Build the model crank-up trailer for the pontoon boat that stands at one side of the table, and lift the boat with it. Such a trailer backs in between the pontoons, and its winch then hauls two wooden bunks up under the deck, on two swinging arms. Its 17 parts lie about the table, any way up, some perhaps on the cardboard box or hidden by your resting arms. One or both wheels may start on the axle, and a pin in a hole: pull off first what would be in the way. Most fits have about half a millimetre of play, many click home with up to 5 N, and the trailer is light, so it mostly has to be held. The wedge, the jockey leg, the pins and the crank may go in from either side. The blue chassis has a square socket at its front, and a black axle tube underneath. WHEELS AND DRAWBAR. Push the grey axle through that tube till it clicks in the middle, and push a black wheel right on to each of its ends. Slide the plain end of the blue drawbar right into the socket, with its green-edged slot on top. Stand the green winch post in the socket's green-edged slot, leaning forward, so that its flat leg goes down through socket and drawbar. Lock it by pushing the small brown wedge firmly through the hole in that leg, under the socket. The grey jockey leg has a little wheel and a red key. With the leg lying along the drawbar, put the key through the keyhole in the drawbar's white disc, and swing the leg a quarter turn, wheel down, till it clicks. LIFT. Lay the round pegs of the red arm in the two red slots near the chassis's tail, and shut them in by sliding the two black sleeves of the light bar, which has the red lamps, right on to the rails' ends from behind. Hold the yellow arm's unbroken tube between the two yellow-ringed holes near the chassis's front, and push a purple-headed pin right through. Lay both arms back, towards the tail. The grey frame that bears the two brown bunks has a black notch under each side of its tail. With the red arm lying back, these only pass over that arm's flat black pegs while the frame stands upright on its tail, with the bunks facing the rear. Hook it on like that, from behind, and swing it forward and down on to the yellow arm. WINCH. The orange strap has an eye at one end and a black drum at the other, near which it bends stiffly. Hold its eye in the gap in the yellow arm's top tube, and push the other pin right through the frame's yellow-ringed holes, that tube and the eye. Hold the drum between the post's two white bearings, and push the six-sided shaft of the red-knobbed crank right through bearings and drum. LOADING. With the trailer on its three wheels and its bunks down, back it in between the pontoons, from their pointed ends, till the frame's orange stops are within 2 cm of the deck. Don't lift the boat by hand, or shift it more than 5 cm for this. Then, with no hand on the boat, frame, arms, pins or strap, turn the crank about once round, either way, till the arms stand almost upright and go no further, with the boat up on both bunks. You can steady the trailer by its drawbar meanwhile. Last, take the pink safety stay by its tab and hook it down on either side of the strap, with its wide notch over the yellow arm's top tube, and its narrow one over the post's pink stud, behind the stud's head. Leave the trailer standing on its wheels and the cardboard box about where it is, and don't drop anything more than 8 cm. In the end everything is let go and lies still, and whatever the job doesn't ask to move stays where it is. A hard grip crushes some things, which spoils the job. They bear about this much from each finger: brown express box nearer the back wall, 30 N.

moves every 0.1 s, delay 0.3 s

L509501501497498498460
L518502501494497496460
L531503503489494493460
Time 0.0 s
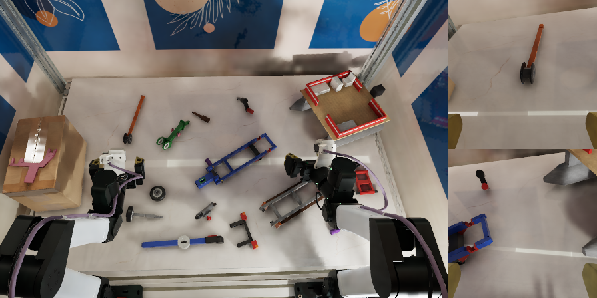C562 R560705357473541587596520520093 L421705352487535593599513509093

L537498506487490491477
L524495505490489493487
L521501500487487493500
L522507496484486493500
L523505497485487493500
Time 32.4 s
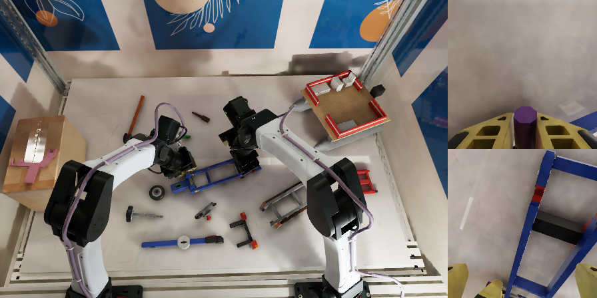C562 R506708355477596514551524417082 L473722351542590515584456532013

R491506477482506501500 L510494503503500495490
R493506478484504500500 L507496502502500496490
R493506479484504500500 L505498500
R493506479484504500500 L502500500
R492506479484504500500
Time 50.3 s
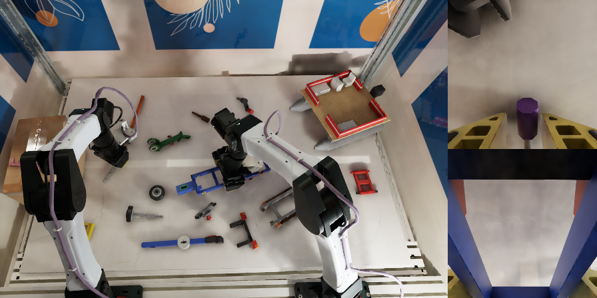C562 R498713340474596489535499407064 L413723358499600499587501451024

L511466469503522492500
L513470466503526491540
L513474467504528490540
L512476469505528490520
L511476471507528490500
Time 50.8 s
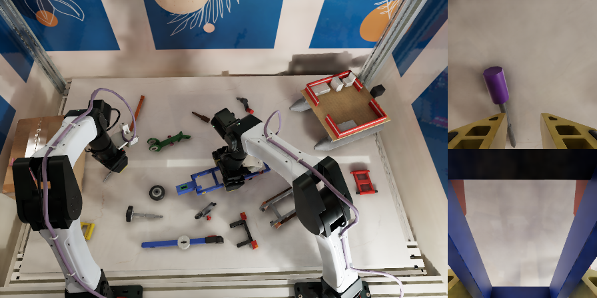C562 R498713340474596490535499407064 L416719350504600496580494441034

L510476474508528490500
L511477475509528489500
L511478476509528489500
L511479474508529489500
L511480475508528489500
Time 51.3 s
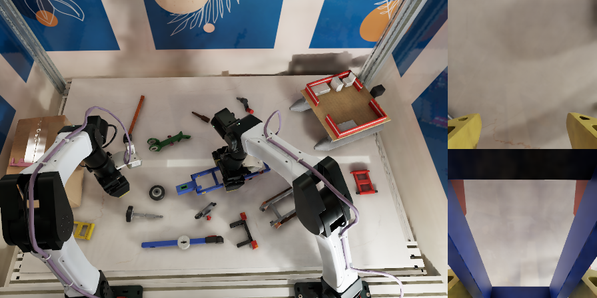C562 R498713340474596490535500407064 L420717334514599491557484420064

L511480476507526490500
L509481480506521491500
L508481483505518492500
L507482483504516493500
L506482483503514494500
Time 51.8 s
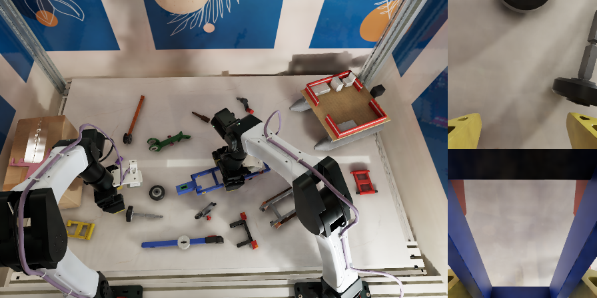C562 R498713340474596490535500407064 L424716323522597489529482406064

L505482483503512494500
L505481485502509495500
L505482485502508495500
L505482485501508495500
L505482484501508495500
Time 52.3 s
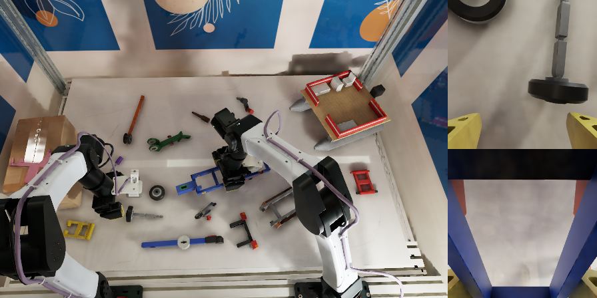C562 R498713340474596490535500407064 L426716319525596488512484402064

L505482485501508495500
L504482488501506496500
L503483490500504496500
L503483491500503497500
L503483491500502497500
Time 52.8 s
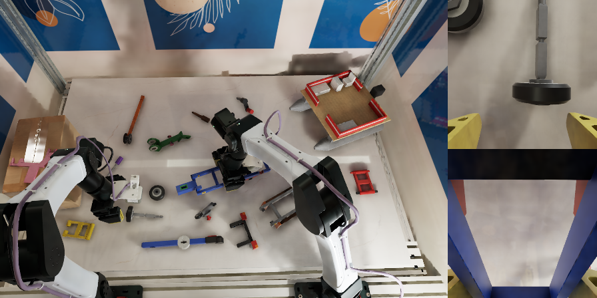C562 R498713340474596490535500407064 L427715316527595487504485401064

L502484492500502497500
L502485493
L501490495
L501494498
L500496501
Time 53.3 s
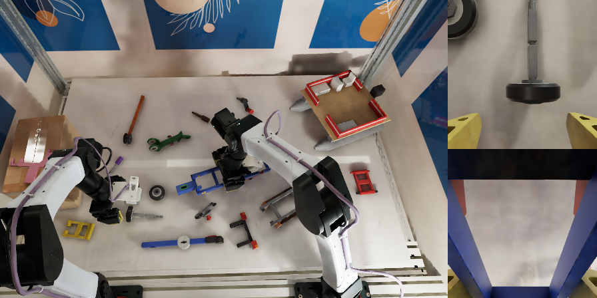C562 R498713340474596490535500407064 L427713315528595487502486401064

L500497503
L499498504
L499499503
L500500502
hold
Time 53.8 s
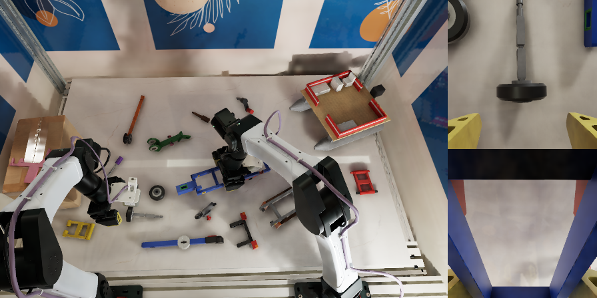C562 R498713340474596490535500407064 L427711313529594485500484401064

hold
L501502501497499501500
L502504500493498501500
L503507499489497501500
L503512496484496502500
L503515493480496502500
L504513492479496502500
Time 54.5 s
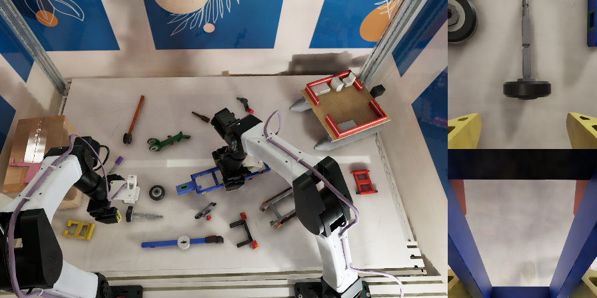C562 R498713340474596490535500407064 L427710315529595486501485401064

L505512490479496502500
L505512488479497502500
L506512487479497502500
L506511487478497502500
L506510487478497502500
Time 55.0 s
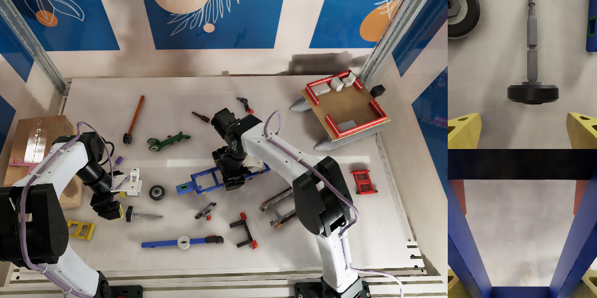C562 R498713340474596490535500407064 L428713316531591472506468405064

L506510487478496502500
L507510485482497502500
L507511484485498502500
L508510483488500501500
L508512483489500501500
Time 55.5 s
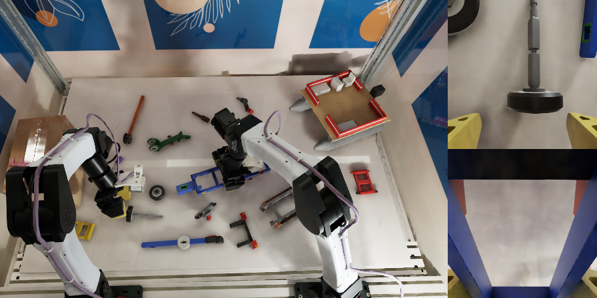C562 R498713340474596490535500407064 L428716316531585458511453413064

L507512483490500500500
L506512483490500500500
L505511484490500500500
L505511485491500501500
L505511486491500501500
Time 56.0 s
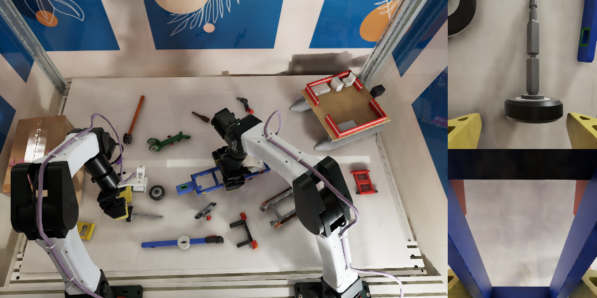C562 R498713340474596490535499407064 L429717315531584455512449415064

L505511486491500501500
L504509488493500500500
L502505493496500500500
L500502497
L500502497
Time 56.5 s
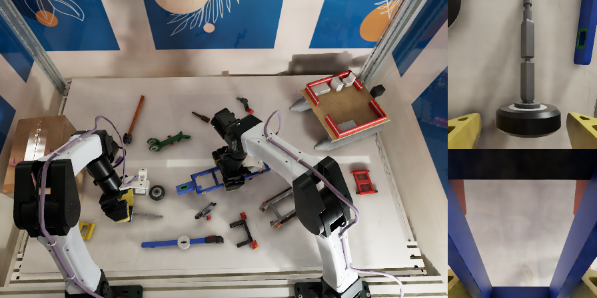C562 R498713340474596490535499407064 L430719313531581450512445418064

L500502497
L500502497
L499502498
L499502499
L499502500
L499502500
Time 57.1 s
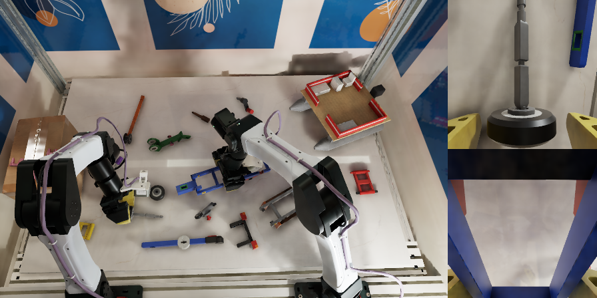C562 R498713340474596490535499407064 L431719311532580449512443419064

L499502501
L499502500
L499502501
L498503501501501501500
L497504501501502502500
L497504501502503502500
L497505501502503502500
L497505501502503502500
L496505502503503502500
L496505503503502502500
L496505503503502502500
L496505503503502502500
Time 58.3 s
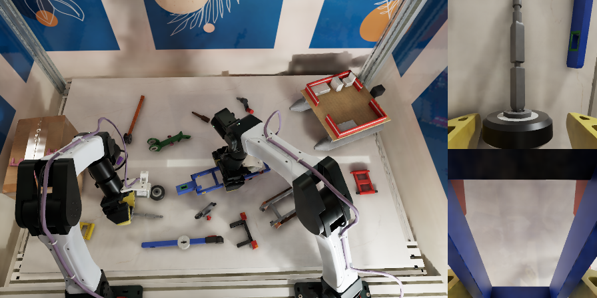C562 R498713340474596490535499407064 L431719311532579448512442419064

L496505503503502502500
L496505503503502502500
L496505503503502502500
L496505503503502502500
L496505503503502502500
L496505503503502502500
L496505503503502502500
L496505503503502502500
L496505503503502502460
L496505503503502502460
L496502505503502502460
L496502506504502502460
L496502506504502502460
L496495505504502502490
L496488505503502502490
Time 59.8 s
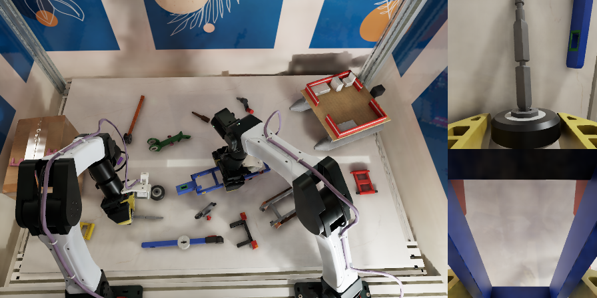C562 R498713340474596490535499407064 L431720310532579447512441420048

L496481505503502502490
L496475505503502502490
L496475505503502502490
L496476504503501501490
L497477503503501501490
L497478503503501501490
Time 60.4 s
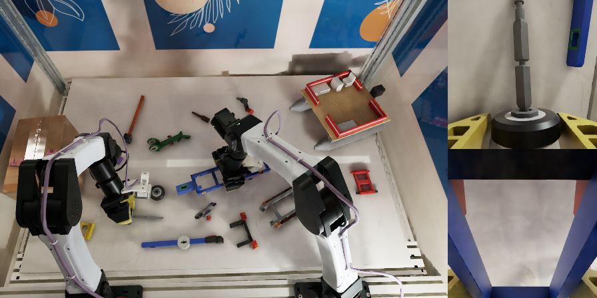C562 R498713340474596490535499407064 L431719310530579447511442419048

L497478503503500500490
L498478503503500500490
L498481503503500500490
L499486500
L499494498
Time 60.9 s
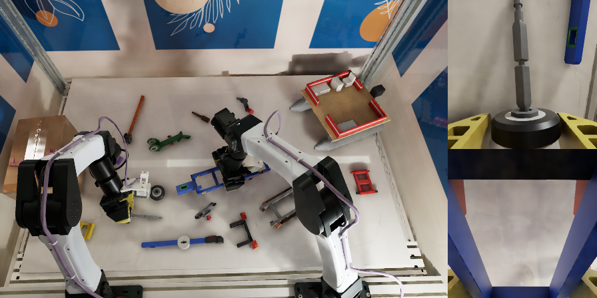C562 R498713340474596490535499407064 L431717311529580447511442419048

L499499498
hold
hold
hold
hold
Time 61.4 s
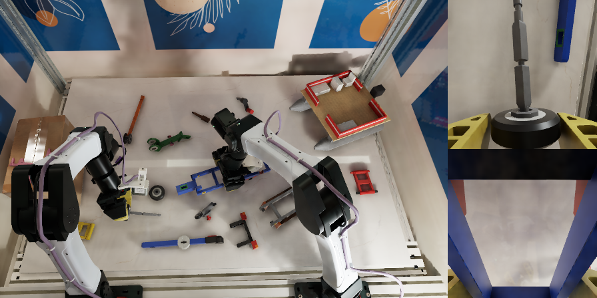C562 R498713340474596490535499407064 L431713311529581449511444418048

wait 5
R500498499503497502490
R501496498505494503490
R502491497508489506490 L506496501501496500490
R501481499513485509490 L511490501501492501490
R500470502518482512490 L520479500502485501490
R498465503521480513490 L529470500503480500490
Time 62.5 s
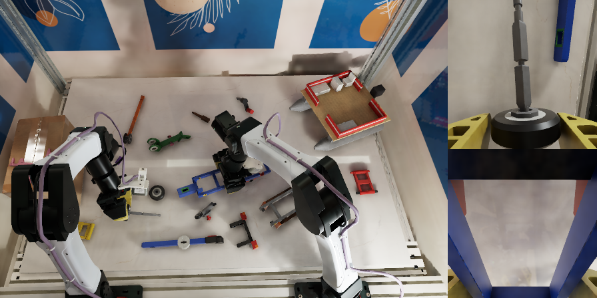C562 R499716338475596488538499407064 L431713311529581449511444418048

R497465504522479513490 L537463498502476498490
R497469505521480512490 L540462495499473497490
R496475506517484510490 L533471493495477496490
R496475506518484510490 L533471493494477495490
R496474505519483510490 L535469494493476494490
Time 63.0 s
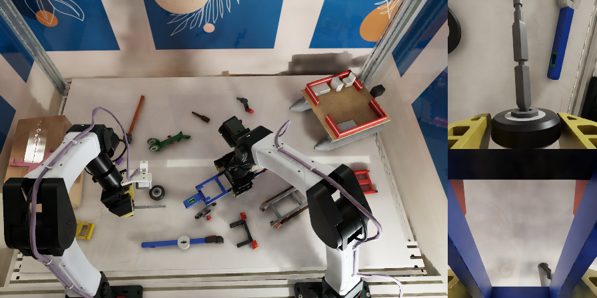C562 R501712335469595496555515418064 L437705313534585459525450417048

R497474503517485510490 L533470496495478494490
R496471505518485510490 L535465497494478492490
R495471506519484511490 L536462499494477491490
R495473505518485510490 L534465501494479491490
R495472504519485510490 L536462502494479490490
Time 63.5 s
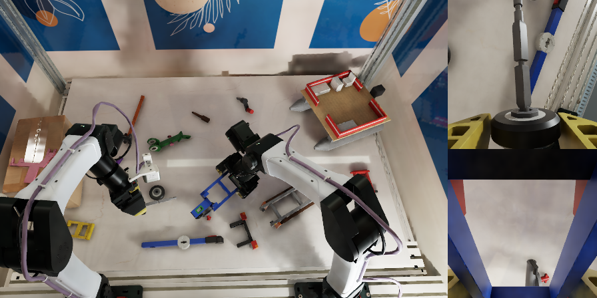C562 R503710334464593503567528432064 L447695310544583465542447427048

R494470505520484510490 L538459502493479489490
R493471505519485510490 L535462502493481489490
R493470506520485510490 L537460502492482487490
R494470505521484510490 L538458502491481486490
R494471504520485509490 L536460503491483487490
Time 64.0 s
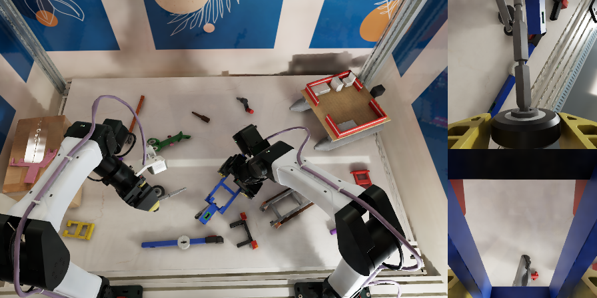C562 R505707332459591511576540448064 L457684310556578470553439441048

R493469505521485509490 L537457503490484486490
R493468506522484509490 L538454503489485485490
R493470506521485509490 L535457503490487485490
R493469506522485509490 L536456502488488484490
R493468506523484509490 L537454502487488484490
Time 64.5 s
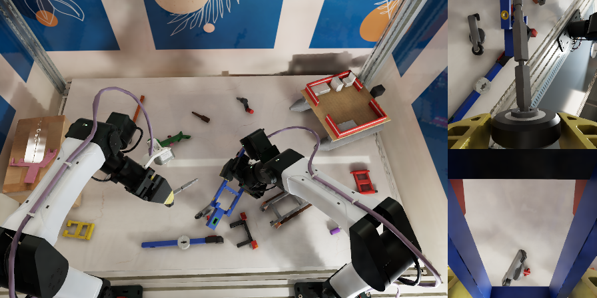C562 R506703331454587517581549467064 L467673309567569473557429459048

R493469505522486509490 L534457502489490485490
R493466505524485509490 L535458504489491485490
R493464505527483509490 L536459507489492484490
R494463505529482508490 L536468516494494486490
R494461505531481508490 L535479523498496487490
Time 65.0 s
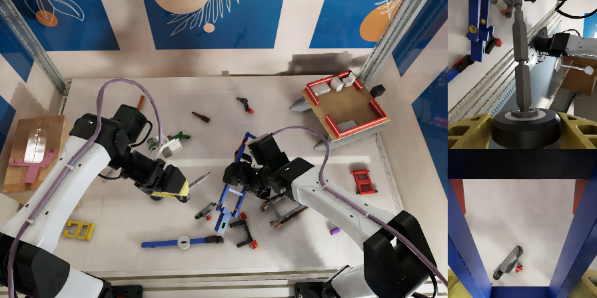C562 R508701330449583523583555488064 L477662308576558471554419479048

R494460506532481507490 L527488523500498489490
R494460505533481507490 L520493520501499491490
R494460506533481507490 L515492516503499491490
R494460505534481506490 L514489513505500491490
R493459505534482506490 L514488513505500490490
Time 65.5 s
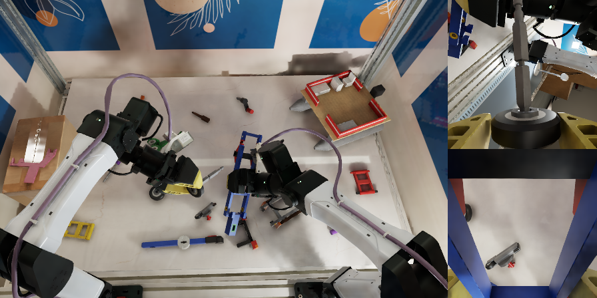C562 R510696328443576532582555516064 L485656309581551470551414492048

R493459505533484506490 L513488512505501491490
R492461506529486506490 L512490511505501492490
R492461506527488506490 L509494509505501494490
R493462506527488506490 L505498507504500496490
R494464505525489506490 L503499505503500497490
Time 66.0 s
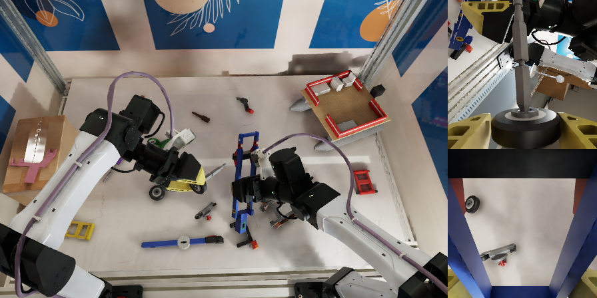C562 R512692326437567539577546544064 L487655311583548470548413493048

R494464505524490506490 L501501503
R493464505523491506490 L500502501
R492465505520492507490 L499503500
R492467505517494508490 L499503499
R492468506514495508490 L499503499
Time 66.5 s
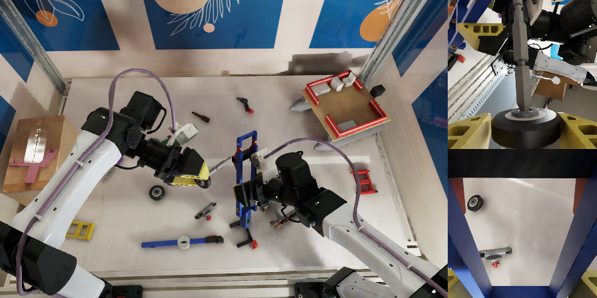C562 R512690326434562543573536559064 L489653313585545472543411489048

R492470505513496508490 L499503499
R492470505512496508490 L499503499
R492470505512496508490 L499502499
R493472505511497507490
R494479505509498506490
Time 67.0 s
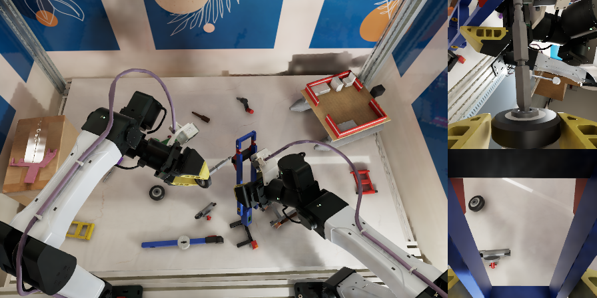C562 R512688326433559545571533563064 L489653313585545472543411489048

R496487505506499504490
R497493503503500502490
R499498502
hold
hold
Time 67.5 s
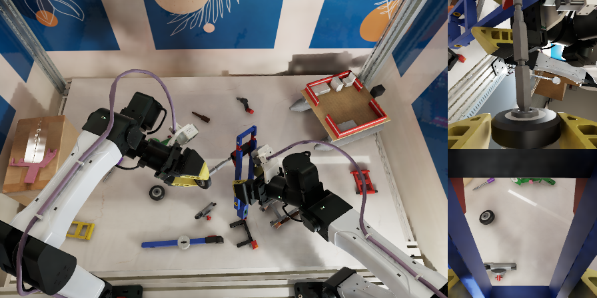C562 R510681327428550548566531568064 L489654313585545472543411489048

hold
L500500500501500502490
L500500501
L501499501501500503490
L501498501502500504490
L502498502502500504490
L502498501502500503490
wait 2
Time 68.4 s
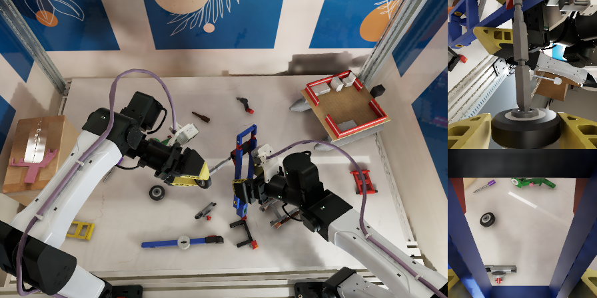C562 R510681327427549548566531568064 L489653313584546472544411488048

hold
hold
hold
hold
hold
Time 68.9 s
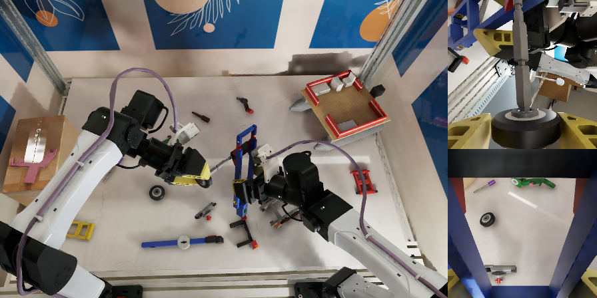C562 R510681327427549548566531568064 L489653313584548473546412487048

hold
hold
hold
hold
L501500502
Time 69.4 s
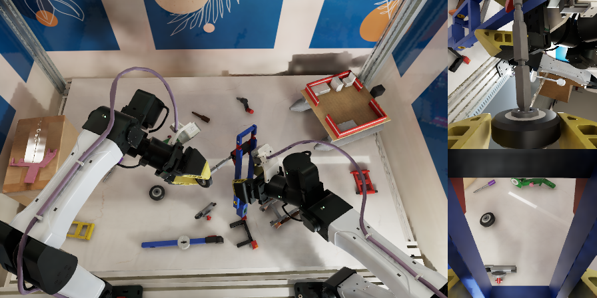C562 R510681327427549548566531568064 L489653313583548473547413487048

L502501503
L503501504
L504501504
L504501504
L504501505
L503501505
L502500504
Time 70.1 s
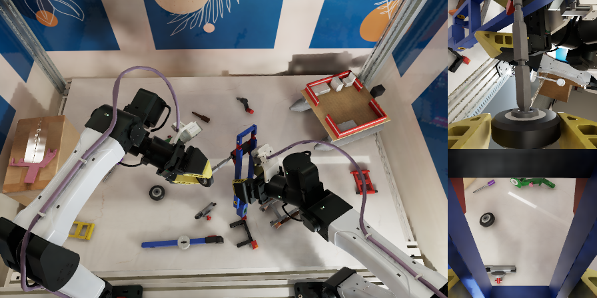C562 R510681327428549548566531568064 L490654314583548472547413488048

L501500503
L501500503
L501500503
L501500503
L501500503
L501500503
L501500503
L501500502
L501500502
hold
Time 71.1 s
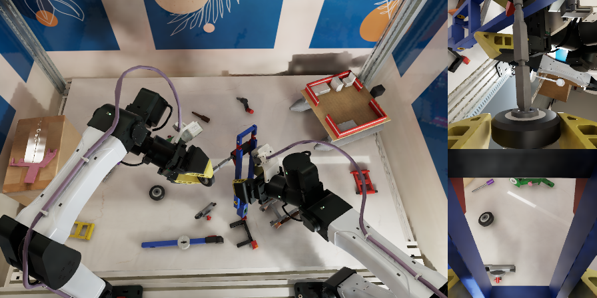C562 R510681327428550548567531568064 L491654314583548472547413488048

hold
hold
hold
L503502503
L506504506
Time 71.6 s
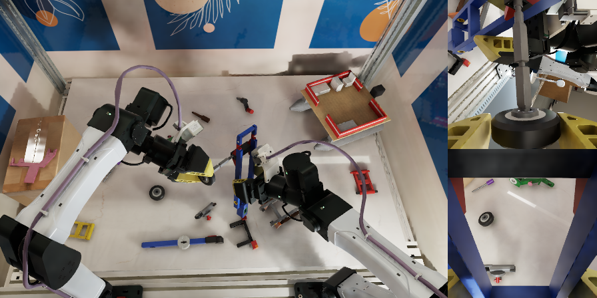C562 R510681327428550548567531568064 L491654315583548473547412488048

L508505509
L510504510
L510502511
L510501510
L510502510
L509503510
L510503511
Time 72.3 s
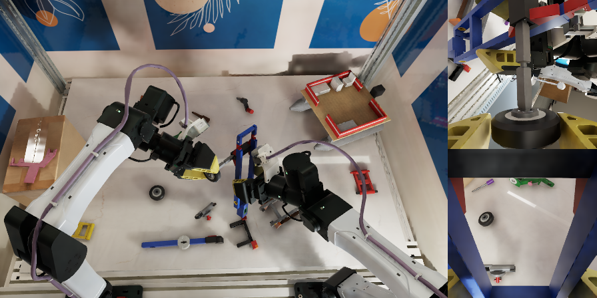C562 R510681327428550548567531568064 L494656318583548472547412488048

L510503512
L510504513
L509504512
L510504512
R499498500 L510504513
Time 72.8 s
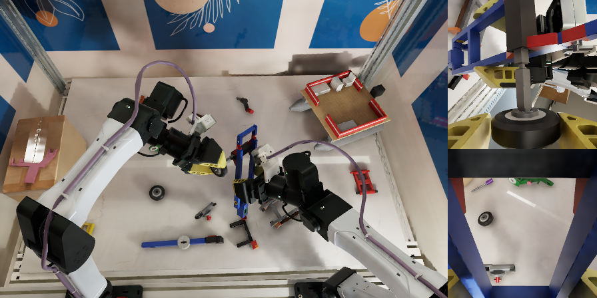C562 R511682327428550549567531567064 L498658322583548472546412488048

R498498499 L508504511
R496498497501497501490 L509505510
R495497496501497501490 L509505511
R495498496501496501490 L511506512
R494497495501496501490 L512507514503500500490
